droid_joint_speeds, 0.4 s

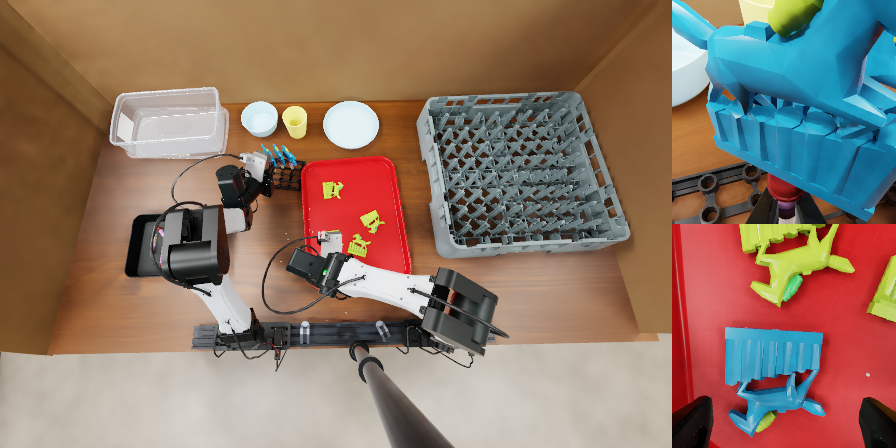R joints 65 102 63 -44 17 62, 179 36 52, 31 -1 -95, 4 -100 2, 67. L joints 7 116 47 43 28 13, 484 217 63, 83 -40 -39, -42 -91 2, 9. Camera 29 30 895, 31 -1 -95, -2 -100 0

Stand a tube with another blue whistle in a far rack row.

[0.01, 0.02, 0.01, 0.01, 0.00, 0.02, 0.27, 0.00, 0.01, 0.01, 0.00, 0.00, 0.00, 0.95]
